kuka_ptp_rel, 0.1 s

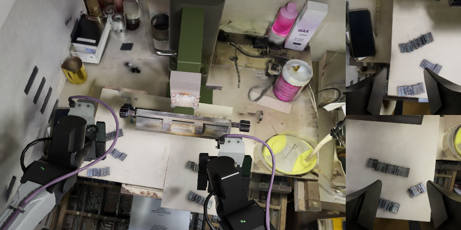R joints 27 48 29 -25 20 15, 239 -162 101, 76 1 -65, 4 -100 3, 71. L joints -12 61 35 -17 -10 -8, 290 194 100, 74 2 -67, 1 -100 -2, 59. Camera 9 -44 901, 43 2 -90, 9 -100 2

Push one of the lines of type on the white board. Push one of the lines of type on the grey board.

R: PTP_REL {A1 1.63, A2 0.50, A3 -1.67, A4 1.87, A5 1.23, A6 0.63}
R: GRIP(71.4)
L: PTP_REL {A1 -0.65, A2 0.88, A3 -1.52, A4 2.47, A5 -0.54, A6 -0.31}
L: GRIP(59.1)
